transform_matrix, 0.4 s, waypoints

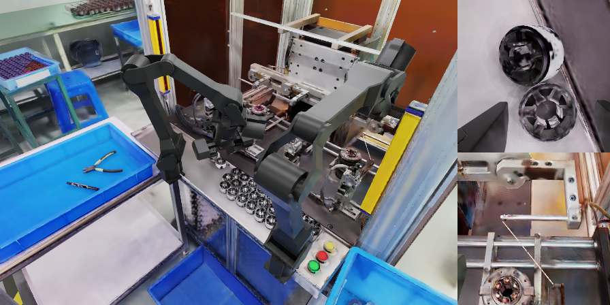R 355 -220 395, 76 2 -65, 2 -100 0, 86. L 146 142 176, 14 34 -93, 93 -38 0, 44. Camera -338 -377 785, 54 54 -65, 71 -71 0
right matrix: 0.654 0.019 0.757 0.355 0.009 -1.000 0.017 -0.220 0.757 -0.005 -0.654 0.395; gripper: 0.086
left matrix: 0.350 0.926 0.140 0.146 0.863 -0.377 0.337 0.142 0.365 0.003 -0.931 0.176; gripper: 0.044

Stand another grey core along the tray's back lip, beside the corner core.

right matrix: 0.653 0.019 0.758 0.355 0.009 -1.000 0.017 -0.220 0.758 -0.005 -0.653 0.395
left matrix: 0.357 0.924 0.138 0.145 0.859 -0.383 0.339 0.143 0.366 -0.003 -0.930 0.153
